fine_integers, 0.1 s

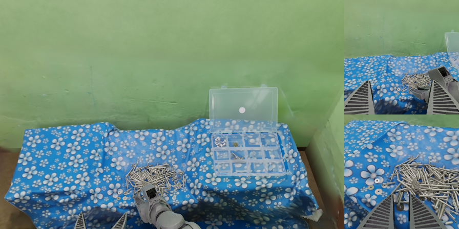R 503 179 31, 64 40 -66, 49 -87 -5, 31. L 329 259 260, 92 0 -40, -1 -100 -2, 119. Camera -11 41 1098, 66 1 -75, 0 -100 -2
50318,17913,3052,-25723,-6458,-11441,3091,32937,25922,26021,-26227,292,-17140,11904

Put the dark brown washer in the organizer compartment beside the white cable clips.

50627,18290,2628,-25681,-6500,-11460,3045,32937,25922,26021,-26227,292,-17140,11897
